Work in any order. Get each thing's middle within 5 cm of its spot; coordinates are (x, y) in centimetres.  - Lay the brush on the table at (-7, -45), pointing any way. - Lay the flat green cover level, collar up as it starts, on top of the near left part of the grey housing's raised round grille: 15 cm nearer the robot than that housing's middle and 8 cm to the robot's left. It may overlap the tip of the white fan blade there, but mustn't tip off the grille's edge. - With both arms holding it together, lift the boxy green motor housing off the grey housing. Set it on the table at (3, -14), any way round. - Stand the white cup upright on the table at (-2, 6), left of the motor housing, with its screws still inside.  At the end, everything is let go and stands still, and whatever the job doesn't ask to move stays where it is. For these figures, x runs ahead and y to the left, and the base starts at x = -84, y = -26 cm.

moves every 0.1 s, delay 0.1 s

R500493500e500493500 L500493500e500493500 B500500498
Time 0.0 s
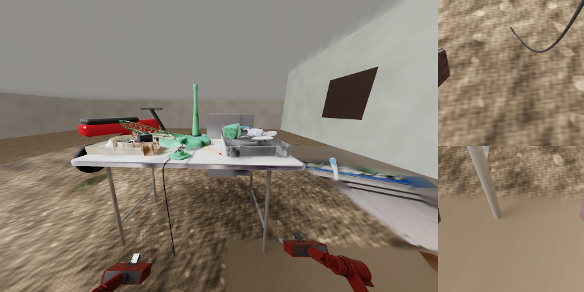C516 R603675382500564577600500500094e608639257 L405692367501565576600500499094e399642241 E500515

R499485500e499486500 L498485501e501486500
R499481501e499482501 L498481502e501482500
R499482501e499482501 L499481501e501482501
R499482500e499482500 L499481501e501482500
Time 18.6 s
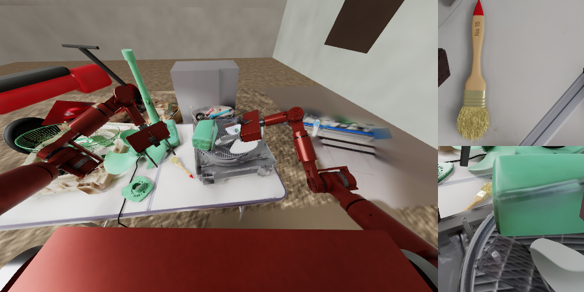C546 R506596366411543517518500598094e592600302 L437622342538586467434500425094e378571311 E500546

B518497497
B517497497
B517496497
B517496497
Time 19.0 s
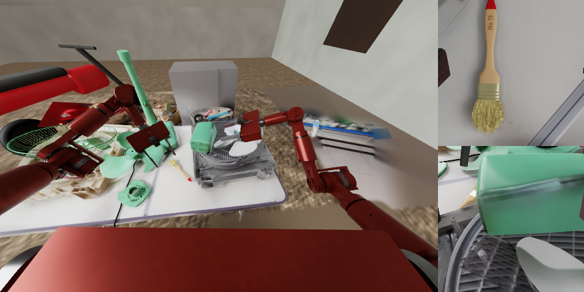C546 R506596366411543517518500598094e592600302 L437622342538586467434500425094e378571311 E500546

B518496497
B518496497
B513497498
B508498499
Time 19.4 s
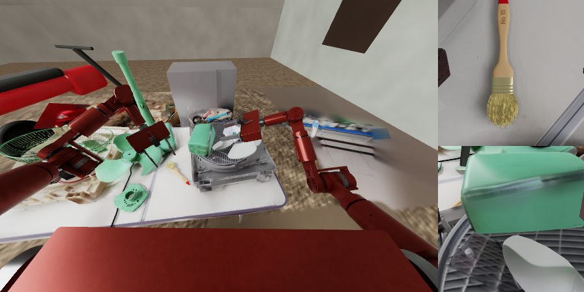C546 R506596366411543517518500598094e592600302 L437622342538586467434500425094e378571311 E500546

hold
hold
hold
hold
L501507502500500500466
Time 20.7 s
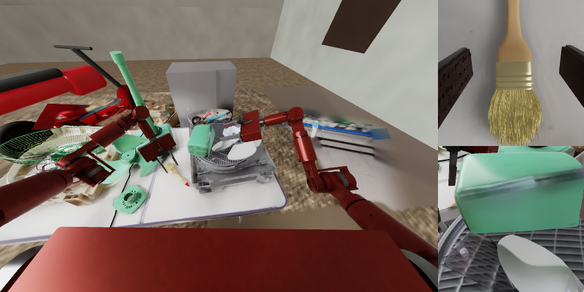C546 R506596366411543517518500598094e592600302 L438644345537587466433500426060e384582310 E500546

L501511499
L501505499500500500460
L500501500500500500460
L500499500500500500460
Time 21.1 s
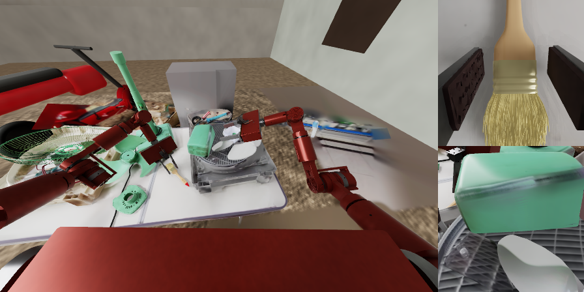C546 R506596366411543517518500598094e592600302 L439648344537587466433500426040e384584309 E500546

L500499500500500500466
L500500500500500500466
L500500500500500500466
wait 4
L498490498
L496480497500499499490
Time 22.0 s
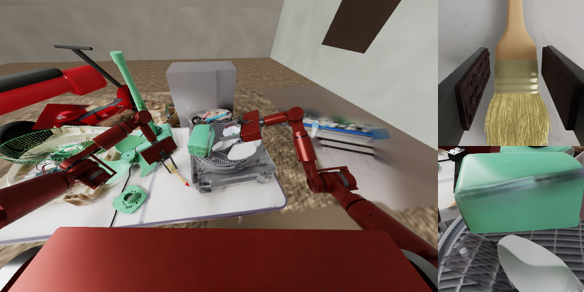C546 R506596366411543517518500598094e592600302 L438647344537587466433500426035e383584309 E500546

L495467493499497498490
L495456489498497498490
L509458482498496497490
L523464476498495497490
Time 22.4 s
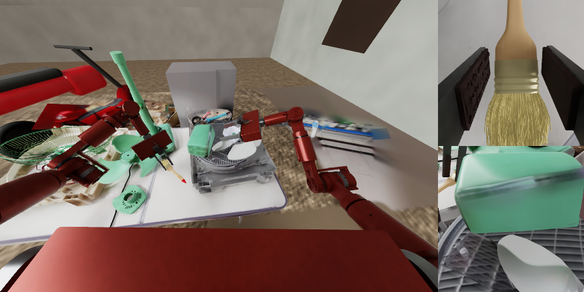C546 R506596366411543517518500598094e592600302 L439630339541585467437500422035e378582308 E500546

L534477472498496497490e503513496
L543487471498496497490e511519496
L546491470498496497490
L547493470498496497490
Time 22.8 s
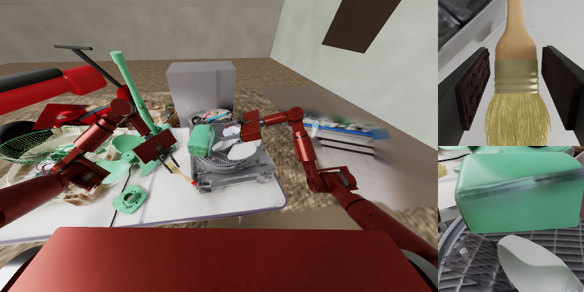C546 R506596366411543517518500598094e592600302 L453623328546582467442500418035e379586307 E500546

L548494471498496497490
L548494472499495498490
L549494474500494499490
L549494476500493500490
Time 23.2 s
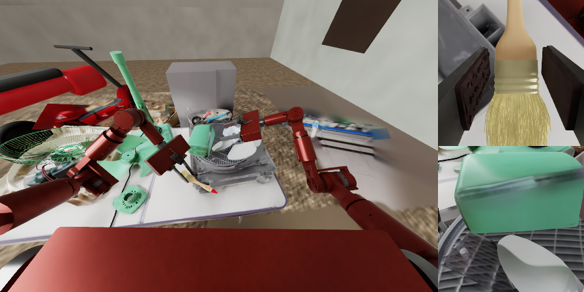C546 R506596366411543517518500598094e592600302 L477620315552580470450500413035e390591307 E500546

L550493479501491503490
L552493482502489505490
L546506488503489506490e548507500
L539520492504490506490e545515492
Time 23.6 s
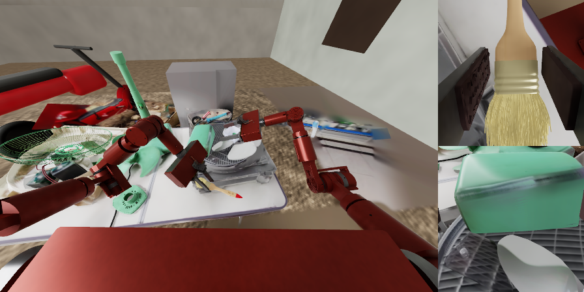C546 R506596366411543517518500598094e592600302 L498619307550584481465500406035e404594308 E500546

L525531494502494504490
L513536496501497502490
L505536498
L502534499e506530477
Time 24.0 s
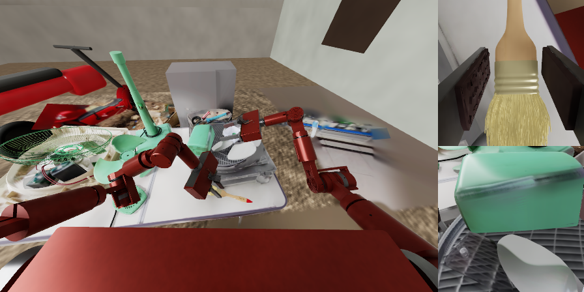C546 R506596366411543517518500598094e592600302 L506634305547587486471500404035e413602303 E500546

L500531500e509530475
L501527498
L500520499
L500514499
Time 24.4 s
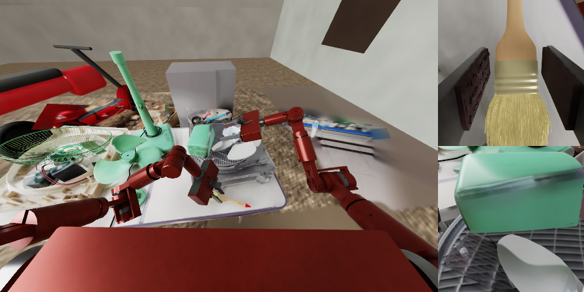C546 R506596366411543517518500598094e592600302 L506646305548587486472500404035e414611295 E500546

L500507500500500500522e507509490
L500501500500500500522e508507492
L500500499500500500515
hold
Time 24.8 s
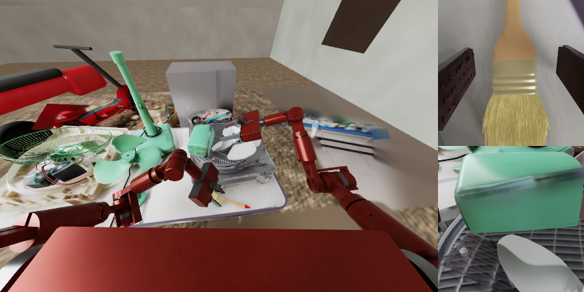C546 R506596366411543517518500598094e592600302 L506648305547587486472500404056e415613293 E500546

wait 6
L500490501
L499481502500499501500
L493468508500498502460
L488459514500498503460
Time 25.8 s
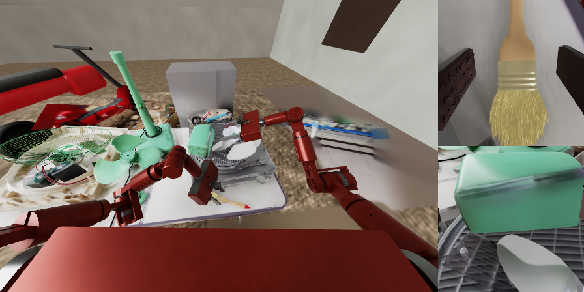C546 R506596366411543517518500598094e592600302 L505642306546588487473500404048e416610296 E500546

L481458523501496505460e507472521
L475460529502494507478e502467523
L472462532502494507495
L471462533502494507500
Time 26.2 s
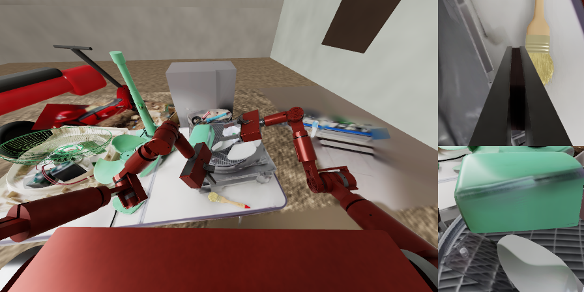C546 R506596366411543517518500598094e592600302 L496625317540591491479500402000e418598305 E500546

L470464534501492505500
L470466535501492503500e481464517
L469470538502490500500e474471513
L468472540502489497500
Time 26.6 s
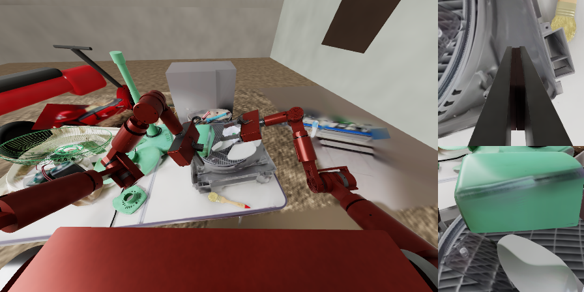C546 R506596366411543517518500598094e592600302 L481608334535594499493501400000e411583313 E500546

L467476540501488493500
L467478542502487491500
L467483543502486488500
L467485544502485485500
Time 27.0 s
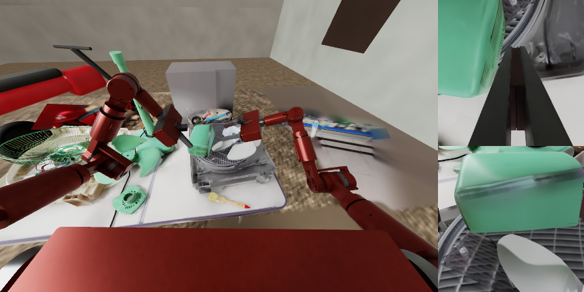C546 R506596366411543517518500598094e592600302 L469600350545589507510503401000e400580314 E500546

L470489540502486486500e480513491
L474491535502487487500e486514491
L481493526502491490500
L486496518501494493500
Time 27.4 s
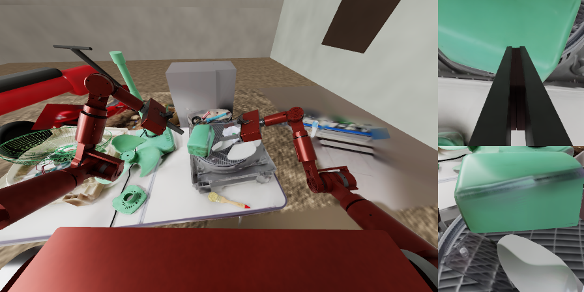C546 R506596366411543517518500598094e592600302 L456595368560577521531502405000e391584311 E500546

L493498508500497496500
L498499501
hold
hold
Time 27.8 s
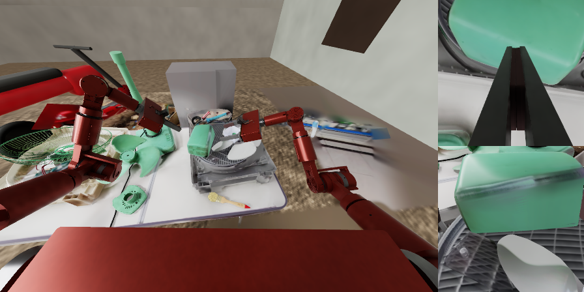C546 R506596366411543517518500598094e592600302 L454595370562575523534500406000e389585309 E500546

hold
R495508500499498498482 L502509501
R489516499499497496482 L503518502
R483524499500496495493 L504530503
R479531500500495495500 L505538504500501500500
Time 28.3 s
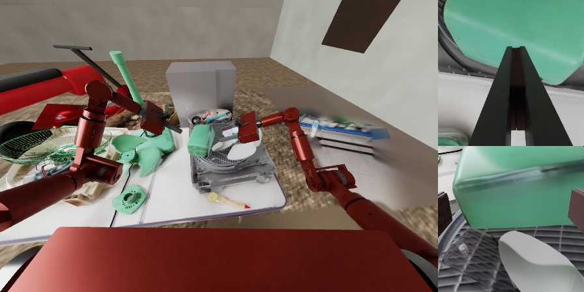C546 R503601366412547513515500599078e590599302 L455600371562575523534501406000e389589308 E500546

R479532500499498498500 L506537504
R481529501 L508533504
R484518501 L511519501
R486506500 L512506499
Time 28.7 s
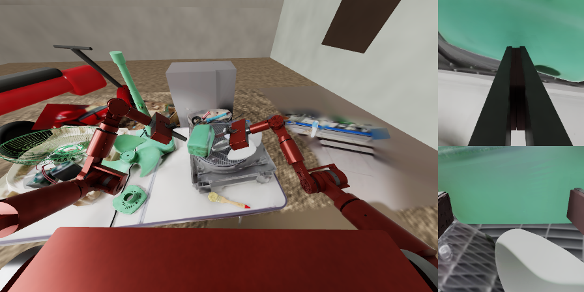C546 R495615367414550511513501599077e585600301 L459615372562575522533500406000e391596305 E500546

R490501500 L509500500
R494500500 L506500500
R496498501 L505497500
R496495500e492495501 L505494500
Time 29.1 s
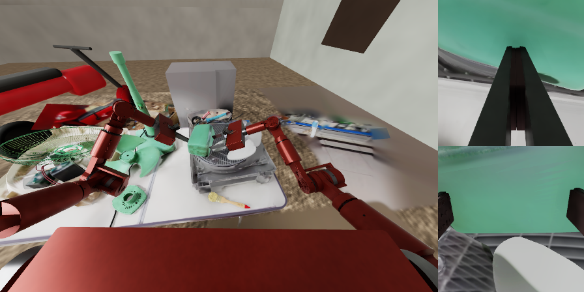C546 R492615368414550511513500599076e582599301 L460615373562575523534501406000e393596305 E500546

R497490499e492494501 L505489499
R497486499 L506485499
R498486499 L505485500
R498487499 L504487499
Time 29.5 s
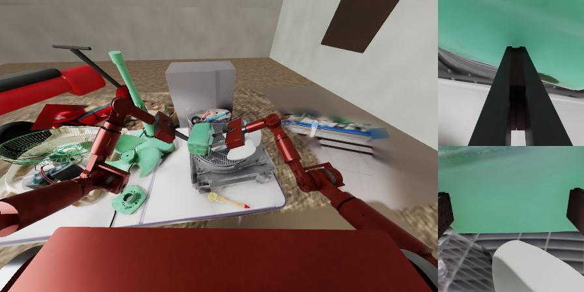C546 R492611368414550512514501599076e581597302 L460612373560576523534501406000e394594306 E500546

R498492499 L504492499
R498497499 L504496499
R498498498 L504497499
R498498498 L504498499
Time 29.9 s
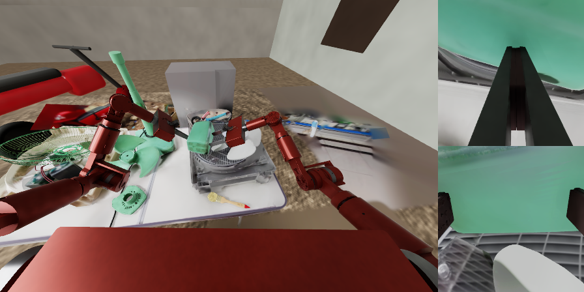C546 R492610368414550512514501599076e581596303 L460610373560576523535501406000e394593307 E500546

R498498499 L504498499
R498498499 L504497499
R498498499 L504497498
R498498499 L504498498
R498498498 L504498499
R498498498 L504497499
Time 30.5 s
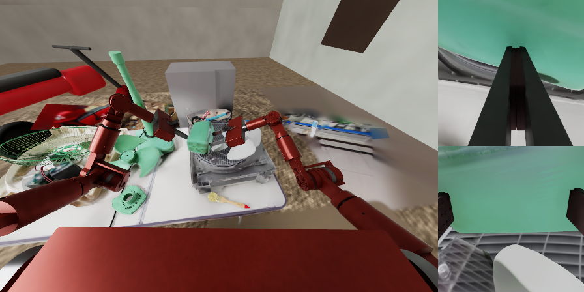C546 R492610368414550511514501599076e581596303 L460610373560576523535501406000e394593307 E500546

R498498499 L504497499
R498498499 L504498499
R498498499 L504498499
R498498499 L504498499
R498491499 L504490499
R498484498 L504483499
R491480491 L498480492500504499500
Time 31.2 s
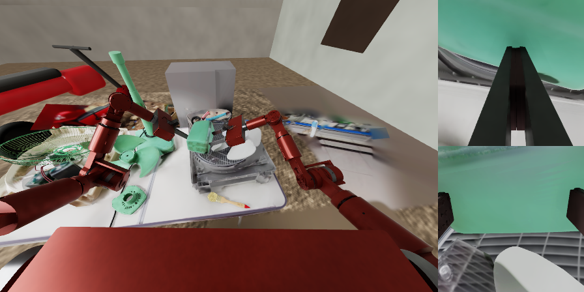C546 R492608368414550512514501599076e581596303 L460608373560577523535501406000e393592307 E500546

R484480483 L491479484500507499500
R476492473500500501500 L483490476500510499500
R470503467499501501500 L477502469499513500500
R468507464 L475506467499513500500
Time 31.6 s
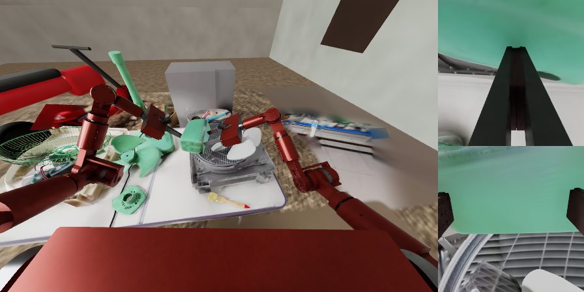C546 R485603360414550512515501599076e577598300 L453604365562577516524501403000e388590307 E500546

R468507464500501501500 L475505468499513499500
R469507464500502501500 L475506467498513499500
R469507464499501501500 L475506467499513499500
R469508464499501501500 L476506468499514499500
